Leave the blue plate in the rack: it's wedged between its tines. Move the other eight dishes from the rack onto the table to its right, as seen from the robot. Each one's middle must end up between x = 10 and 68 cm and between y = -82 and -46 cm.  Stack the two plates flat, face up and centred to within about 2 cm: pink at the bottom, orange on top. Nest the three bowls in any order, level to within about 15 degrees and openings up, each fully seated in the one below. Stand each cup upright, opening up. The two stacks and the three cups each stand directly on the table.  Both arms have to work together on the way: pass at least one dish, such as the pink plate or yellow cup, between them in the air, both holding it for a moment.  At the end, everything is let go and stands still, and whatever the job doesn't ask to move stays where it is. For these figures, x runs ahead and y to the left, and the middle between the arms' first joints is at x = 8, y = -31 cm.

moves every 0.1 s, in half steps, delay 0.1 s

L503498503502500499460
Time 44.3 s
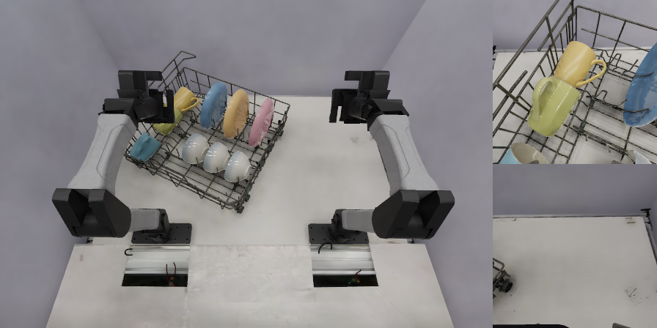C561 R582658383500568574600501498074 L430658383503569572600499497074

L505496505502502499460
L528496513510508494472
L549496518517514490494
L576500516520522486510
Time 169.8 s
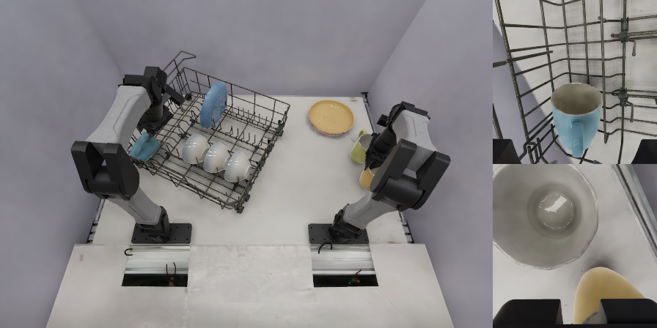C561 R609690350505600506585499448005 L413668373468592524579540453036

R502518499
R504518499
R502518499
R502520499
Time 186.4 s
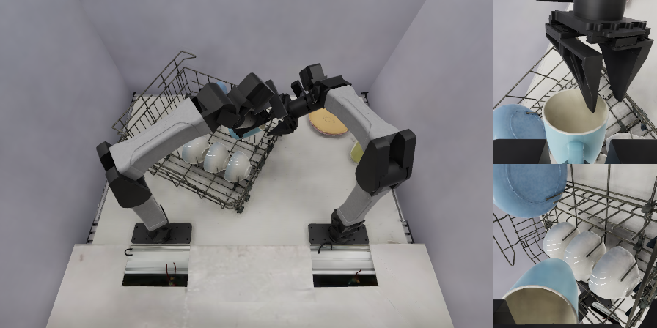C561 R515653367420559504554576464044 L498641364528574561543547423012

R476524505
R482522506
R485524505
R485524505497500497500
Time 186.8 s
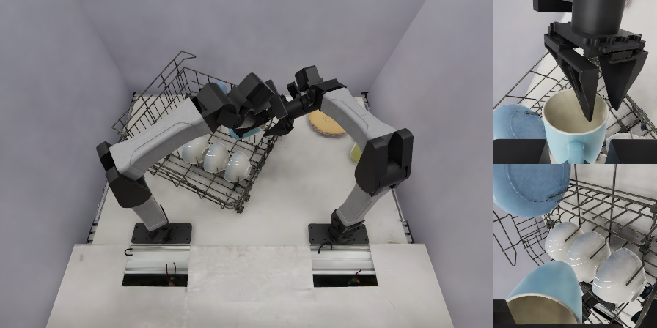C561 R512654367419558504553577464044 L498641364528574561543547423012

R483526502
R487526503
R493524504
R497524505495502497500
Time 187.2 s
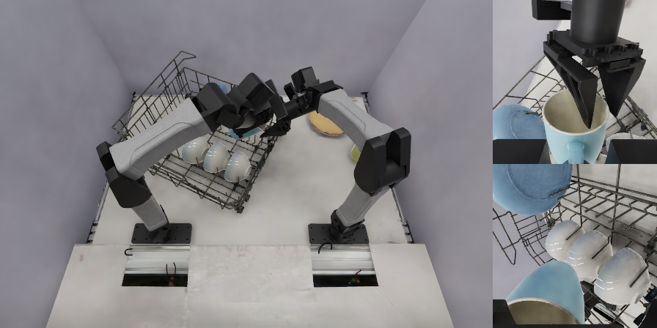C561 R509655367418558503553577465044 L498641364528574561543547423012

R499522506495502495500
R499522506495502495500
R499522504495502495500
R499520504495502495500
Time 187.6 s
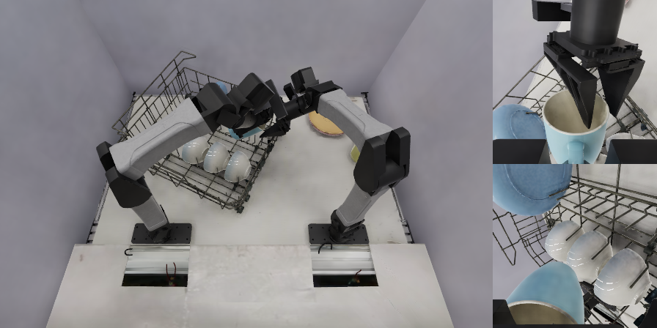C561 R509655367418558503553577465044 L498641364528574561543547423012

R499520504495502495500
R499520504495502497500
R499520504495502495500
R499520504495502495500
R499520504495502495500
R499520504495502495500
R499520504495502495500
R499518504
R500512502
R502506500
R502504500
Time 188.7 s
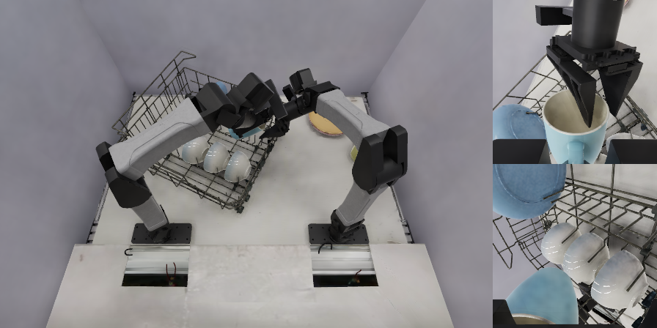C561 R509657368419559502554576463044 L498641364528574561543547423012

hold
hold
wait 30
R500500500502500500460
R500500500502500500460
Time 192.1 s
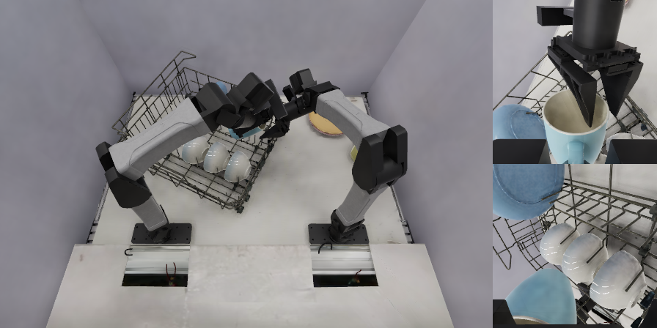C561 R509658367420559502555575463037 L498641364528574561543547423012

R500498500502500500470
R503504503500502498490 L497498503
R504500507500504498492
R504500507500504498492
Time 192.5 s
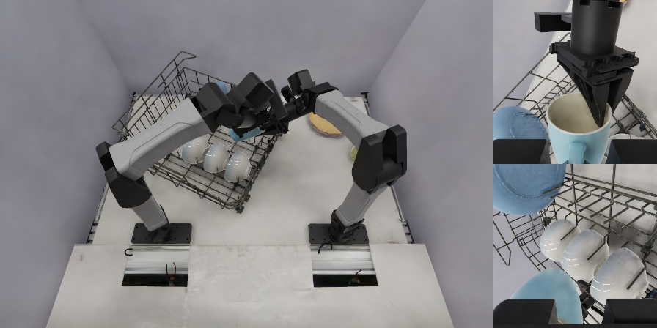C561 R508658366419558500555576464008 L498641364529574561542547422012

R504500507500504498492
R504500507
R504500507
R504500507
R504500507
R505500505
R504500507
R504500507
R504502507
R504500507 L498502501500498502529
R504498507502504500492 L498504501500498502529
R503494507 L496506499499498504526
R494476501504498509494 L496528489490502506505
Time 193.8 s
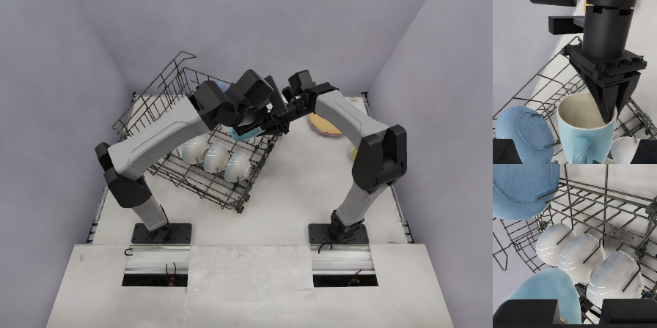C561 R510660367421562502556573462006 L498638365529571564545549425038

R486460497507494516494 L491532477485504511500
R485452494508492520494 L485530466483506512500
R493452496510492517494 L477514451483506512500
R500450498511494515494 L471502440481508512500
